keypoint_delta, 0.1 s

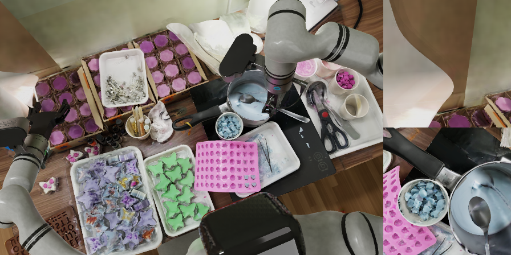R 200 789 241, 17 98 -9, 53 -2 85, 9. L -375 872 271, -6 58 82, 100 -3 9, 66. Camera 1008, 0 97 24, 100 0 0

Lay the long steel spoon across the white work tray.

R532505451489501506488501484 L500500500504500500496500500
